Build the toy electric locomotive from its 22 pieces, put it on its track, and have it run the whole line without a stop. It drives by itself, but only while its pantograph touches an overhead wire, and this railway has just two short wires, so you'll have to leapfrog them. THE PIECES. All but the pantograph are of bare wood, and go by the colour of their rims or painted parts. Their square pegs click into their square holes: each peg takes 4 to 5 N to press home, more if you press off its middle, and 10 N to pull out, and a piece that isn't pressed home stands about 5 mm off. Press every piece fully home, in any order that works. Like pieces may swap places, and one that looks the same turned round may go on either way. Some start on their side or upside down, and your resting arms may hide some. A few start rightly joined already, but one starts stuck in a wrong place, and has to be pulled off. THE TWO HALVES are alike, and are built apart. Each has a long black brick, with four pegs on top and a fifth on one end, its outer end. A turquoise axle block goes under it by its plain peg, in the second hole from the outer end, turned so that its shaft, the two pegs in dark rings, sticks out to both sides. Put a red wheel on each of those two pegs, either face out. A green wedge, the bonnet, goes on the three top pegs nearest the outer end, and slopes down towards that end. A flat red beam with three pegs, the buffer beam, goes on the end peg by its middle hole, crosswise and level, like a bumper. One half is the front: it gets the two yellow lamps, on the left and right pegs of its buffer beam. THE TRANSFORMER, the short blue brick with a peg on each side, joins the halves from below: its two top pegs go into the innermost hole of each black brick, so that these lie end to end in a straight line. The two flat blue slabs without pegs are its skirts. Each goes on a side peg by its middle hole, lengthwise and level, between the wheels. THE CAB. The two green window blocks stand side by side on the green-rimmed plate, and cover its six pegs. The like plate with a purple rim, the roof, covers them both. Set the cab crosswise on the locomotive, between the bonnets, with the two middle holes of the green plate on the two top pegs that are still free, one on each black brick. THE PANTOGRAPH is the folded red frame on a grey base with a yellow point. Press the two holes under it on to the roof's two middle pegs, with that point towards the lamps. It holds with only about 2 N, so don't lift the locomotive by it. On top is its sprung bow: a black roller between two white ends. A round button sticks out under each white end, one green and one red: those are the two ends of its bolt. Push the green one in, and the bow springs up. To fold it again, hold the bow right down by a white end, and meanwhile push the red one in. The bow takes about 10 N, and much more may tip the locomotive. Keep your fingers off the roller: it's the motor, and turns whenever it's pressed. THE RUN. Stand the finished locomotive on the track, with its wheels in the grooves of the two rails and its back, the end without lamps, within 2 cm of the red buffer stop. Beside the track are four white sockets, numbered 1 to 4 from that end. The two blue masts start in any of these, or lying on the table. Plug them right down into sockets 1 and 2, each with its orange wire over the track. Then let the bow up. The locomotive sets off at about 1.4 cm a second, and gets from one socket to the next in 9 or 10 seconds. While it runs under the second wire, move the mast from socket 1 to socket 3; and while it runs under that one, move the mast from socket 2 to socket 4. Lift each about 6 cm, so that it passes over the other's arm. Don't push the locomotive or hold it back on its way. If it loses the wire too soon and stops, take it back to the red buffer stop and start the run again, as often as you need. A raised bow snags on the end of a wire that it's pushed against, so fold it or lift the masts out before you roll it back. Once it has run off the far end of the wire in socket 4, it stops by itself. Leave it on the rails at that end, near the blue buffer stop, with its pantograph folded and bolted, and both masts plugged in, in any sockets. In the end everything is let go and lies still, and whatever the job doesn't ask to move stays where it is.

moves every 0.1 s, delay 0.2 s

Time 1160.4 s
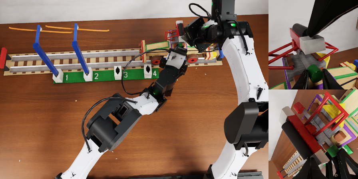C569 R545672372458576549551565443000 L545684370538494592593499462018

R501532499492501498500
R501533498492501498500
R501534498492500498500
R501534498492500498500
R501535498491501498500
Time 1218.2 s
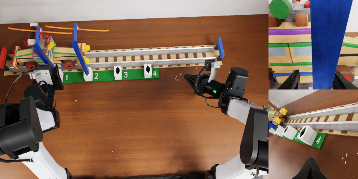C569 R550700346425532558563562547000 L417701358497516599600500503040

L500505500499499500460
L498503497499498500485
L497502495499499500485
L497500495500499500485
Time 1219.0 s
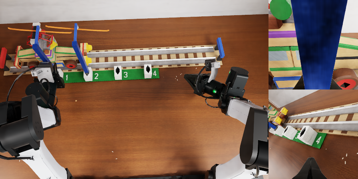C569 R550700346425532558563562547000 L418701360498516599600500502016

L499490495
L499491495
L499491495
L499491495
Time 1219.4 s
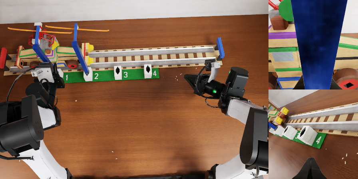C569 R550700346425532558563562547000 L418701360498515599600500502016

L499491495
L499491495
L499491495
L499492495
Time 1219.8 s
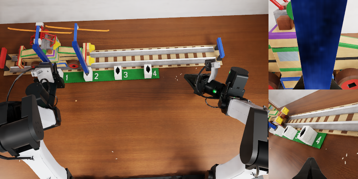C569 R550700346425532558563562547000 L418701360498515599600500502016

L499492496
L499492496
L499492496
L499492496
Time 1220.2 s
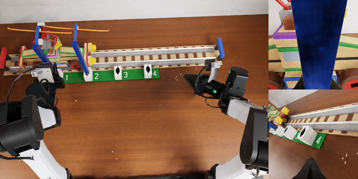C569 R550700346425532558563562547000 L418701360498515599600500502016

L499492496
L499492496
L499492496
L499492496
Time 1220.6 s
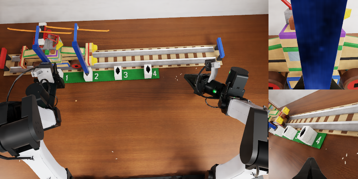C569 R550700346425532558563562547000 L418701360497515599600500503016

L499492497
L499492497
L499492497
L499492497
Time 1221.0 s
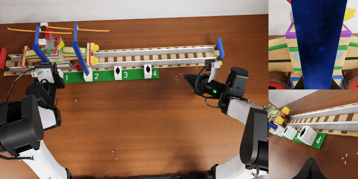C569 R550700346425532558563562547000 L418701359497515599600500503016

L499492497
L499492497
L499492497
L499492497
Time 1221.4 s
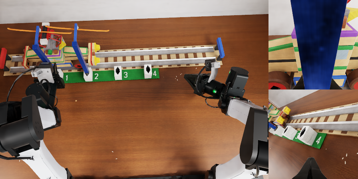C569 R550700346425532558563562547000 L418701359497515599600500503016

L499492497
L499492497
L499492497
L499492497
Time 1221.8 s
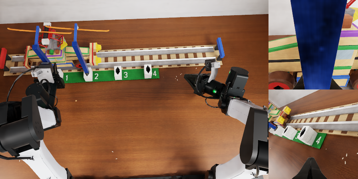C569 R550700346425532558563562547000 L418701359497515599600500503016

L499492497
L499492497
L500484506505501502490
L500475515509502504490
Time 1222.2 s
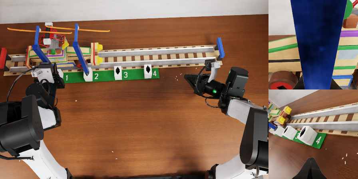C569 R550700346425532558563562547000 L418701359497515599600500503016

L499453515515501506490
L498431516522501508490
L498420514521501507490
L498422513521501507490
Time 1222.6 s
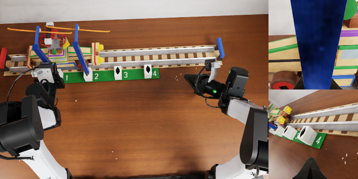C569 R550700346425532558563562547000 L418701359497515599600500503016

L498421513521501507490
L498424513521501507490
L498425513521501507490
L498426513521501508490
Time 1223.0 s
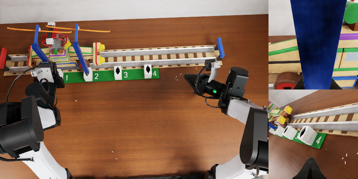C569 R550700346425532558563562547000 L418700360497515599600500503016

L498427513521501508490
L498427513521501508490
L498427513521501508490
L498427513521501507490
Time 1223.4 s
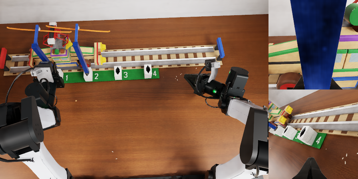C569 R550700346425532558563562547000 L418699360497515599600500503016

L498427513521501508490
L498429513520501507490
L498429513520501507490
L498429513520501507490
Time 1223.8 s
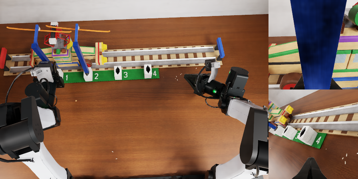C569 R550700346425532558563562547000 L418699360497515599600500503016

L500500500500500500490
hold
hold
L500498500
